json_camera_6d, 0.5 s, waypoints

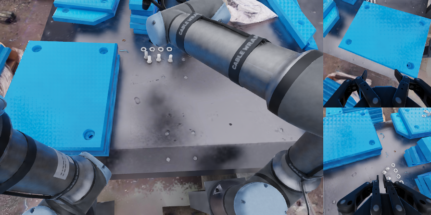R -36 -273 733, -43 29 85, 28 -86 43, 16. L -602 -95 595, 22 31 92, 39 84 -37, 87. Camera 753, 5 -42 -91
{"right": {"position": [-0.036, -0.273, 0.733], "rotation": [-0.859, -0.424, -0.288, 0.278, -0.857, 0.433], "gripper": 0.016}, "left": {"position": [-0.602, -0.095, 0.595], "rotation": [0.892, -0.447, -0.064, 0.394, 0.839, -0.375], "gripper": 0.087}}

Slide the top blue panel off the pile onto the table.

{"right": {"position": [-0.156, -0.273, 0.844], "rotation": [-0.906, -0.181, -0.383, -0.014, -0.891, 0.454], "gripper": 0.000}, "left": {"position": [-0.646, -0.062, 0.697], "rotation": [0.975, -0.165, -0.151, 0.080, 0.888, -0.453], "gripper": 0.087}}
